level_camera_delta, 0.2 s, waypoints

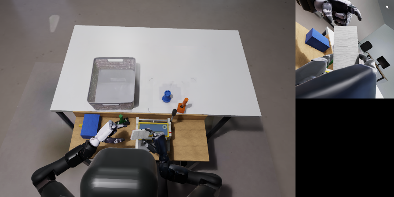R 5 980 315, -88 1 47, 29 -77 57, 53, tips -18 87 169, -19 155 180, -22 93 113, -40 97 114, -58 100 109. L -98 939 307, 97 23 -3, 20 -78 59, 71, tips -12 95 158, -13 185 161, 3 107 105, 22 112 108, 41 115 108. Camera 1141, 2 88 48, 100 -2 0

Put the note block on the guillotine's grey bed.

R498500499500499501452t500500500 L500500501500499500506t500500500i500500500
